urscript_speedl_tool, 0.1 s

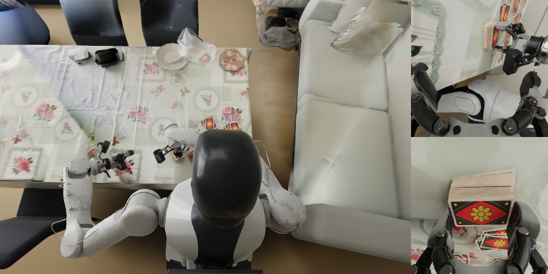R -159 1198 353, -8 100 -4, -47 0 88, 81. L -387 1113 291, 72 58 39, 51 -82 27, 120. Camera 1228, 0 94 35, 100 0 0

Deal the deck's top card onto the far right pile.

speedl(in_tool([0.005, 0.000, -0.041, 0.00, 0.00, 0.00]), a=5) # right
rq_move(88) # right
speedl(in_tool([0.000, 0.000, 0.000, 0.00, 0.00, 0.00]), a=5) # left
rq_move(0) # left
